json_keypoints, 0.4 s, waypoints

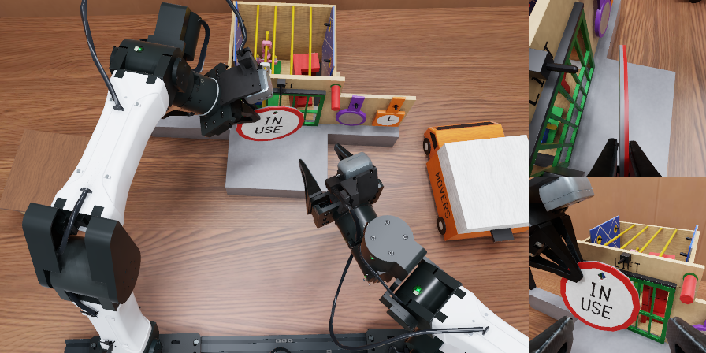R 281 -60 251, 92 39 -11, 39 -92 0, 59. L 379 47 214, 5 -69 -72, -99 -12 4, 4. Camera 32 31 893, 33 0 -94, -2 -100 0
{"right": {"points": [171.5, -106.3, 264.3, 266.1, -23.5, 251.6, 296.9, -96.5, 251.4]}, "left": {"points": [372.9, 129.7, 300.4, 367.2, 45.5, 214.3, 390.8, 48.3, 213.3]}}

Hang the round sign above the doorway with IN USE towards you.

{"right": {"points": [171.6, -105.7, 263.3, 265.7, -22.1, 249.9, 297.1, -96.2, 250.0]}, "left": {"points": [385.4, 122.5, 305.3, 379.5, 35.3, 222.4, 399.5, 37.1, 221.6]}}
